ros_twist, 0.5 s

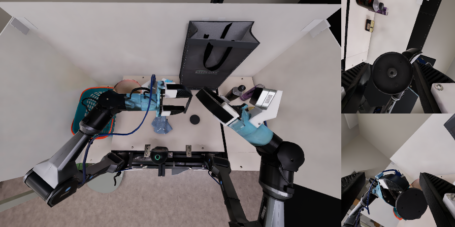R 247 -120 443, 65 76 9, 54 -38 -75, 93. L 249 -76 366, 10 -98 -18, 28 -15 95, 72. Camera 110 -25 690, 28 0 -96, 1 -100 0

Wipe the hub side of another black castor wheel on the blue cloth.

right_twist: {linear: {x: -0.004, y: -0.001, z: 0.002}, angular: {x: 0.04, y: -0.02, z: 0.00}}
right_gripper: {position: 0.094}
left_twist: {linear: {x: 0.013, y: 0.009, z: 0.038}, angular: {x: -0.19, y: 0.07, z: 0.10}}
left_gripper: {position: 0.055}
